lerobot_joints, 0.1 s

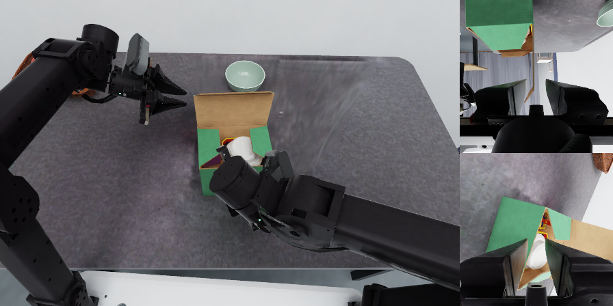R joints 64 82 69 -37 25 114, 228 7 212, 60 35 -72, 61 38 70, 23. L joints -5 106 99 -54 60 63, 400 108 266, 11 -89 -44, 99 10 5, 30. Camera -18 5 717, 53 -1 -85, 2 -100 3
{"right_j1.pos": 63.6, "right_j2.pos": 82.5, "right_j3.pos": 69.1, "right_j4.pos": -37.2, "right_j5.pos": 24.8, "right_j6.pos": 114.3, "right_grip.pos": 26, "left_j1.pos": -5.4, "left_j2.pos": 106.1, "left_j3.pos": 98.6, "left_j4.pos": -54.5, "left_j5.pos": 60.3, "left_j6.pos": 63.5, "left_grip.pos": 34}

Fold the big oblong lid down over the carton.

{"right_j1.pos": 64.5, "right_j2.pos": 83.0, "right_j3.pos": 69.9, "right_j4.pos": -39.3, "right_j5.pos": 27.2, "right_j6.pos": 119.9, "right_grip.pos": 28, "left_j1.pos": -5.3, "left_j2.pos": 106.3, "left_j3.pos": 98.7, "left_j4.pos": -55.4, "left_j5.pos": 61.6, "left_j6.pos": 63.5, "left_grip.pos": 34}
